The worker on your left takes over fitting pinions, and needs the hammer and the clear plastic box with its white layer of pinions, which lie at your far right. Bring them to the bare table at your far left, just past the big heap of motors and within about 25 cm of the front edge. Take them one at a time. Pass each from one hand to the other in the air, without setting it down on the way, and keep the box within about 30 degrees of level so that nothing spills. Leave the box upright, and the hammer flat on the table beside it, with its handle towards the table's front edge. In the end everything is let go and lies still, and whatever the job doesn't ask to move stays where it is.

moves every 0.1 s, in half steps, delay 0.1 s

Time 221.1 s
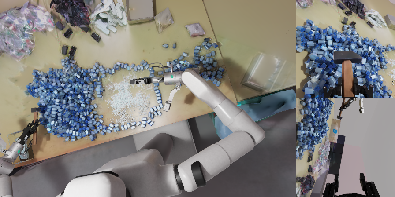C577 R435709280400500495501403476045e552699224 L287729232517558580593463507024e325656127

L445516465500492515490
L434522453499488518490
L455514467499492512490
L457516466499492512490
L448516461500490515490
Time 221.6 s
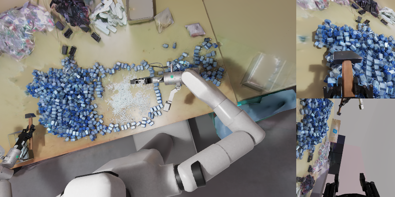C577 R435709280400500495501403476045e552699224 L276733224505559581596474513024e326655126

L437522450500488516490
L456516463499492512490
L457516461499492512490
L452516456500492516490
Re503490503 L440522446499488518490
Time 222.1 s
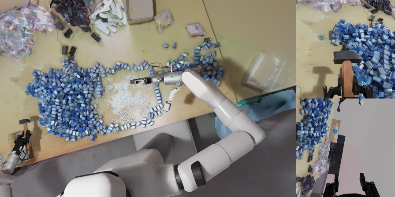C577 R435709280400500495501403476045e552699224 L264736215492558581597486519024e326655125

Re503490503 L460516462499492512490
L464526465497492510490
L460536464501492513490
L460540462499492512490
L477548477498496506490
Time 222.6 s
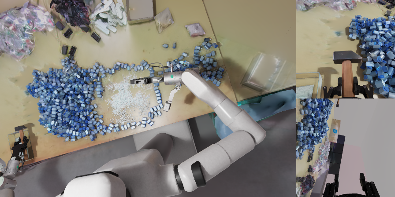C577 R435709280400500495501403476045e552698225 L253742205480557580596498526024e325657127

L488548492
L495548497
L495536497499498502490
L497530497
L497522497
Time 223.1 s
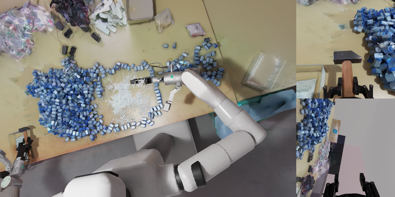C577 R435709280400500495501403476045e552698225 L251752202477556580596499528024e321661132

L497518497
L496516499
L498518499
L498518499
L499518498
